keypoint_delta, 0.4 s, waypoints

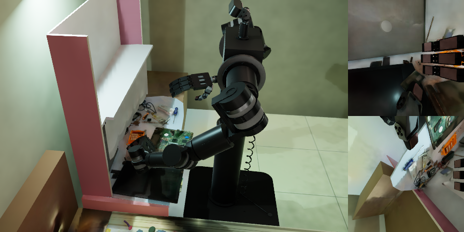R 121 1184 1976, -40 67 -62, -88 -9 46, 117, tips -36 86 166, 67 209 226, 63 236 201, 63 256 169. L -221 1334 1480, 15 95 28, 59 14 -79, 51, tips -23 -99 155, -24 -151 165, -34 -171 140, -33 -190 112. Camera 1361, 0 56 83, 100 0 0

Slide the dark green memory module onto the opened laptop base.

R499499499496500503504501498t501501499i500500500m500500500r500500500 L502500497498500504503501497t500500499i501499500m500500500r500500500
